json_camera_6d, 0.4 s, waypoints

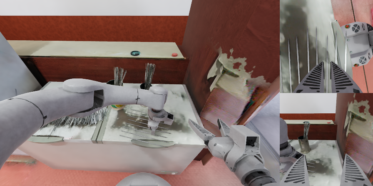R 287 127 501, 0 -35 94, 100 -1 0, 119. L 88 258 740, 1 74 67, -26 65 -72, 20. Base. Camera 715, 0 -75 -67
{"right": {"position": [0.287, 0.127, 0.501], "rotation": [-0.006, -0.935, -0.355, 1.000, -0.006, -0.002], "gripper": 0.119}, "left": {"position": [0.088, 0.258, 0.740], "rotation": [0.966, 0.167, -0.198, -0.259, 0.648, -0.716], "gripper": 0.020}, "base": [0.000, 0.000, 0.000]}

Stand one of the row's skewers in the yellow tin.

{"right": {"position": [0.287, 0.126, 0.501], "rotation": [-0.006, -0.935, -0.355, 1.000, -0.006, -0.002], "gripper": 0.119}, "left": {"position": [0.089, 0.259, 0.739], "rotation": [0.966, 0.166, -0.200, -0.260, 0.647, -0.716], "gripper": 0.020}, "base": [0.000, 0.000, 0.000]}
